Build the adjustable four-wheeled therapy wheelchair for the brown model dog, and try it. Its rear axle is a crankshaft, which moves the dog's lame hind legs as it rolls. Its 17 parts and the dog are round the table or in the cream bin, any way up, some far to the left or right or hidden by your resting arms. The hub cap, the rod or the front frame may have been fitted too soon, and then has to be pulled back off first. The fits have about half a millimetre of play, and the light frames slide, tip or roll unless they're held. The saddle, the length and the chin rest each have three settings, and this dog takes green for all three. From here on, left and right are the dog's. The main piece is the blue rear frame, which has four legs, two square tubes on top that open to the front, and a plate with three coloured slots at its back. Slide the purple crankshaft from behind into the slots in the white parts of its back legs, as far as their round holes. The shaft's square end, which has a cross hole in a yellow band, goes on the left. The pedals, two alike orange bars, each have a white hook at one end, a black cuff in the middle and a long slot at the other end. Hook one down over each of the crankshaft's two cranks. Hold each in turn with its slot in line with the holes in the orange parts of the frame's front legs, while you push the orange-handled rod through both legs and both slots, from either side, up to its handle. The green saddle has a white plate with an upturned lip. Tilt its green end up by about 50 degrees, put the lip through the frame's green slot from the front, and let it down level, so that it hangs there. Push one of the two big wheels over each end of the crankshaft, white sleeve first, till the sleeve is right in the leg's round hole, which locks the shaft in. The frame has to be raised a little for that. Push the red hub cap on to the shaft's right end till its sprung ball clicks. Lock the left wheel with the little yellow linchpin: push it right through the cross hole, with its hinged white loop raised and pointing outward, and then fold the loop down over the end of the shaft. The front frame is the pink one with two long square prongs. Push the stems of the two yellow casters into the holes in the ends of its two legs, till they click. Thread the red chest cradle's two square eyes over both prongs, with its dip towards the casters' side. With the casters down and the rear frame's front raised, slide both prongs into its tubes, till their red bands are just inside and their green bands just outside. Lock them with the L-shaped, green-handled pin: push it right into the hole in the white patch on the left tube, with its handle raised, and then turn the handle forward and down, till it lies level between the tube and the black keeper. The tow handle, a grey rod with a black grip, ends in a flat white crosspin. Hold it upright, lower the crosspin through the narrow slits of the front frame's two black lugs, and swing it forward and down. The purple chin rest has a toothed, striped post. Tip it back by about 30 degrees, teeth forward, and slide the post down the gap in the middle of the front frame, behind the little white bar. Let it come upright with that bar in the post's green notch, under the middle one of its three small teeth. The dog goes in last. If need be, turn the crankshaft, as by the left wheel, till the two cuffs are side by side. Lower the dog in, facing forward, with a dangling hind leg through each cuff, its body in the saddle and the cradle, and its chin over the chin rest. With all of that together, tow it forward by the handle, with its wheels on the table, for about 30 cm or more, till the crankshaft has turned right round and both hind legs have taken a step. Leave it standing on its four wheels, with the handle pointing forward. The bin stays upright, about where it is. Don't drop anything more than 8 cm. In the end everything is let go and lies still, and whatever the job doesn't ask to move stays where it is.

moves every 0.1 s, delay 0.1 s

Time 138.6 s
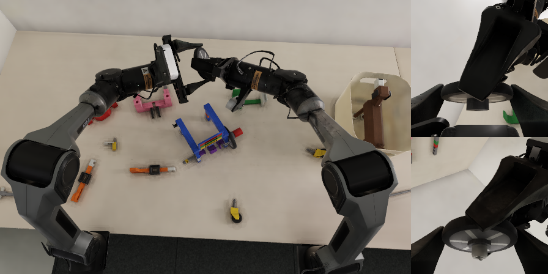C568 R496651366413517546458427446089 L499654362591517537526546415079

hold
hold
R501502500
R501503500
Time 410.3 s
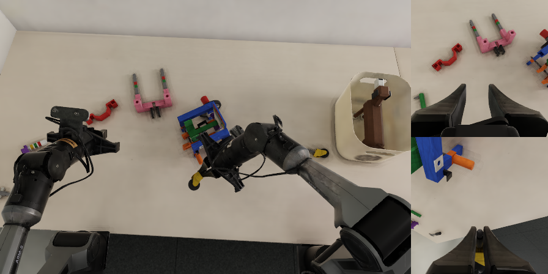C568 R493682302438579495548532418007 L433670321512578561599496485037

R477435538493532526494 L532460495502501481500
R483440534493528524494 L548463490499503473500
R488445531493524522494 L559469486495505468500
R492458524495518517494 L564473482492507466500
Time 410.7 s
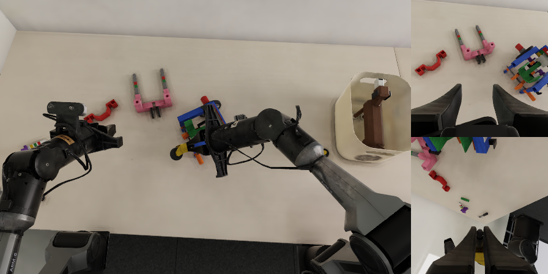C568 R486663313421561510512532406007 L445660319531573560595473483037

R495468520497513513494 L565471480491508466500
R498481514499508507494 L562468479491509467500
R499489510500506504494 L559466479491510468500
R500493508501504502494 L550469482492509473500
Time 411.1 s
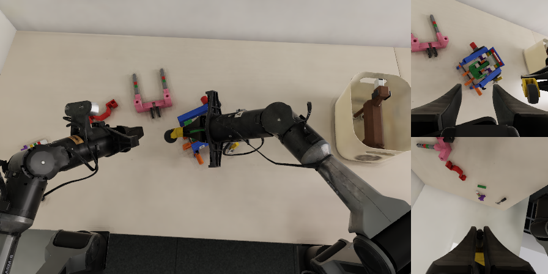C568 R484655317417554516501529404007 L464651313560563550578441480037

R500495507501503502494 L543474485493508477500
R500496507501503502494 L531485493495505485500
R500496507501503501494 L522495499497503491500
R500497506 L513499502498501496500
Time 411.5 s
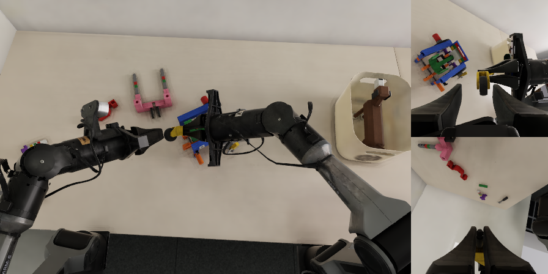C568 R484655318417553517499529404007 L474645309574552543564427479037

R500498504 L507500503
R500500502 L504500501
L503500501
L503500500
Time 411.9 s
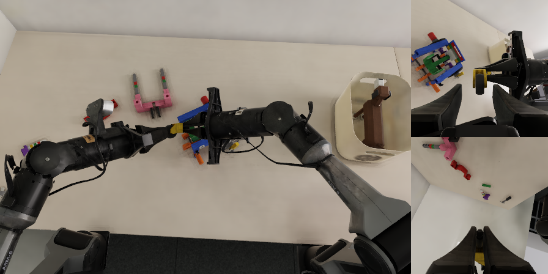C568 R484654319417553519497530405007 L475646310574552542564426479037

L503500500
L502500500
L502499501
hold
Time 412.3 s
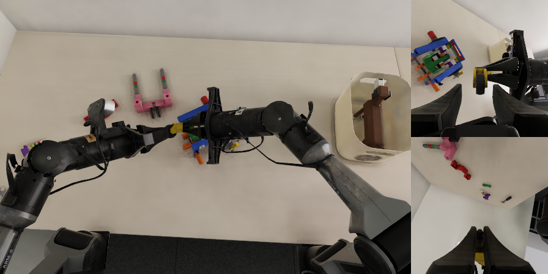C568 R484654319417553519497529404007 L476646310574552542564425480037

hold
hold
hold
L505501503501499500500
L511503506502498500500
